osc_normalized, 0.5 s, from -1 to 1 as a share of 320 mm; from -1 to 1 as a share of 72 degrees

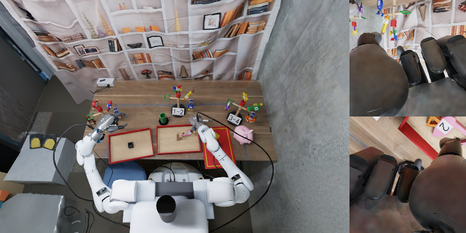R 507 -129 99, 7 -2 -100, -99 -9 -7, 45, tips -41 -137 235, -39 -192 235, -9 -140 134, 11 -142 126, 27 -153 114. L 448 299 328, 26 -77 -58, 92 2 39, 37, tips -42 146 228, -41 191 229, -13 148 138, 9 151 137, 24 157 120. Camera -110 -33 1416, 47 2 -88, 0 -100 -2

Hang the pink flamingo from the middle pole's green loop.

[-0.064, 0.140, -0.074, 0.001, 0.043, 0.094, 0.02, 0.000, 0.000, 0.000, 0.000, 0.000, 0.000, 0.000, 0.000, 0.000, 0.000, 0.000, 0.000, 0.000, 0.000, 0.000, 0.000, 0.000, 0.000, 0.000, 0.000, 0.000, 0.17, 0.000, 0.000, 0.000, 0.000, 0.000, 0.000, 0.000, 0.000, 0.000, 0.000, 0.000, 0.000, 0.000, 0.000, 0.000]
